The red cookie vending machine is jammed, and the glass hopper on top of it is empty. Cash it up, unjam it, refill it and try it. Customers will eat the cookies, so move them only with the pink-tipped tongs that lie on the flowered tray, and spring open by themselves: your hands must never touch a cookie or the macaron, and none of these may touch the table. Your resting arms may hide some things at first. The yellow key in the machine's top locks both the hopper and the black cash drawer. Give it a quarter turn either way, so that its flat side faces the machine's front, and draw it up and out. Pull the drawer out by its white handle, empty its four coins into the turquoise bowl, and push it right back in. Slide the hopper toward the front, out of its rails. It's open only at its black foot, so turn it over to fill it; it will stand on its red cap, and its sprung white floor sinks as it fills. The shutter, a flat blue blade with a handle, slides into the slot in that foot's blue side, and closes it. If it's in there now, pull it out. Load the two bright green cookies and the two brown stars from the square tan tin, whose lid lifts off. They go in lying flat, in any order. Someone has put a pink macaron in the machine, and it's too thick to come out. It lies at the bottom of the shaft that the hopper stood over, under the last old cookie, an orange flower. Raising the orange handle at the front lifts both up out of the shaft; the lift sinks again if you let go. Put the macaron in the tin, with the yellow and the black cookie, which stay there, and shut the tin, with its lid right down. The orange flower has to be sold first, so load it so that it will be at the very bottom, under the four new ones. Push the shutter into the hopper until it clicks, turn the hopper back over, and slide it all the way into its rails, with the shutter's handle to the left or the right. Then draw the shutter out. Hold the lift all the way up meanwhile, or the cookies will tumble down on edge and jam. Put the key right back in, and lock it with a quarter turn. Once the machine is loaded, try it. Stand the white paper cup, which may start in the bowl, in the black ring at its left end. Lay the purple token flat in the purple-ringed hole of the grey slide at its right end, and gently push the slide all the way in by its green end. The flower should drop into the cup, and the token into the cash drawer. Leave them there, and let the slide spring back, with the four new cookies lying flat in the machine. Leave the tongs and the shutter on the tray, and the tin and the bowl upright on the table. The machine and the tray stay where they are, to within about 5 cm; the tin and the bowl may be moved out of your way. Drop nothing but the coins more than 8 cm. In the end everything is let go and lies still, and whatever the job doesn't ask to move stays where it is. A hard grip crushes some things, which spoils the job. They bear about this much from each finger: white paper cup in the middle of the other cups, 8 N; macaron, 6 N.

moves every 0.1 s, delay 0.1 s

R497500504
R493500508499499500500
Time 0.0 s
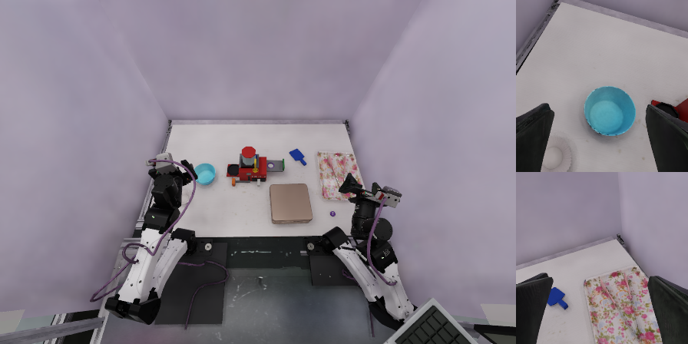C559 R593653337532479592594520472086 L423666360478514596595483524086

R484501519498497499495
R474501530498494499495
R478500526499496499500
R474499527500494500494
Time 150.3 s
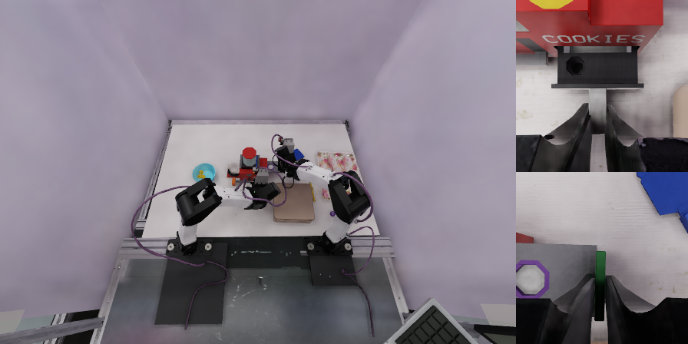C559 R535718392503566575600498497008 L504728368500557582600500500014

R494499506503501503492 L503501517497502500490
R494499505503501503492 L503501514497502501490
R494499505503500503492 L503501514497502500490
R494498505503501503492 L503501516497502500490
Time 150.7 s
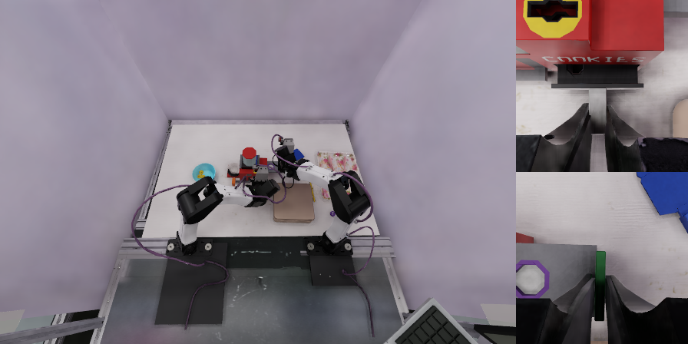C559 R535718392503566575600498497008 L504728370500557582600500500014

R494499505502501503492 L503501518497502500490
R494499505502500503492 L503501519497502500490
R494499505503501503492 L503501518497502500490
R494498505503501503492 L503502516497502499490
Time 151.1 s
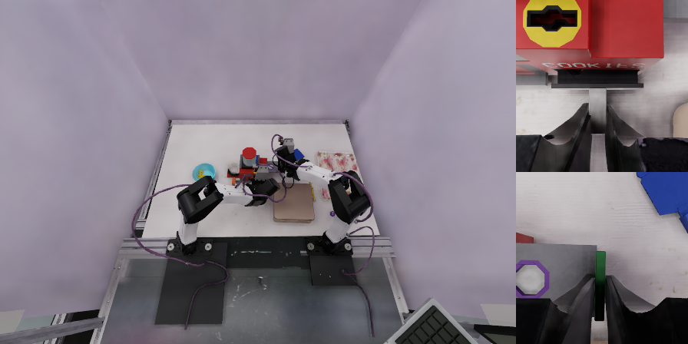C559 R535718392503566575600498497008 L504728371499557582600501500014

R494499505503501503492 L503502514497502499514
R494499505503501503492 L503502513497502499505
R494499505503501503492 L503502510497502499505
R494499505502501503492 L498508504495502502500
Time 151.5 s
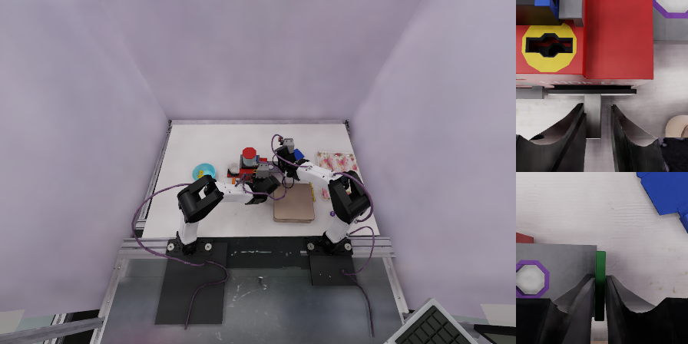C559 R535718392503566575600498497008 L505726375500554584600499501020

R494498505503501503492 L499509501494503501500
R494498505503501503492 L500510497494503502500
R494499505503501503492 L500510495494503501500
R494499505503501503492 L500509494495502501517
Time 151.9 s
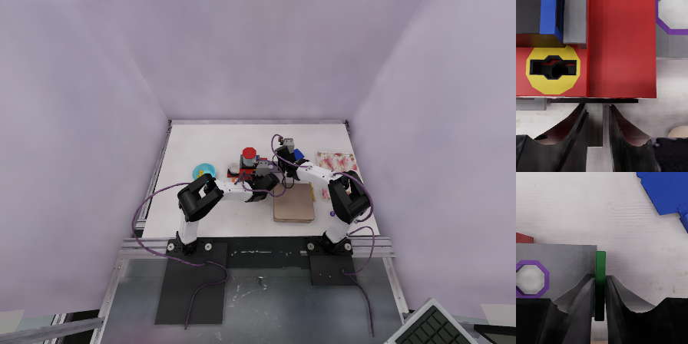C559 R535718392503566575600498497008 L505726376500555583600500500020

R494499505503501503492 L499508494496501501517
R494499505503501503492 L498508494497501502513
R494499505502501503492 L494505496
R494499505503501503492 L493503497499499503500
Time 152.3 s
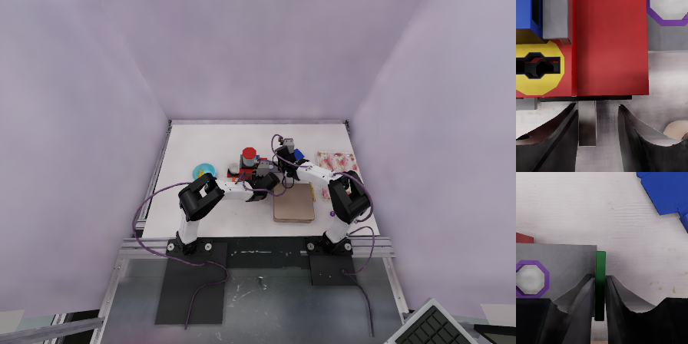C559 R535718392503566575600498497008 L506727376503558581600498497036

R494499505503501503492 L493502498500498503500
R494499505503501503492 L494502498
R494499505503501503492 L495501499
R494499505503501503492 L495500500
